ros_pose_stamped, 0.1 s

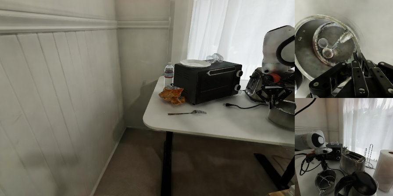R 394 -22 71, -14 -20 -97, 56 79 -25, 8. Camera -93 667 416, 88 -15 -45, -17 -98 -1
pose: {position: {x: 0.3936, y: -0.0219, z: 0.0708}, orientation: {x: -0.301, y: -0.945, z: 0.118, w: 0.038}}
gripper: {position: 0.0080}

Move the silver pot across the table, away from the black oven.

pose: {position: {x: 0.3937, y: -0.0220, z: 0.0707}, orientation: {x: -0.301, y: -0.945, z: 0.118, w: 0.038}}
gripper: {position: 0.0032}
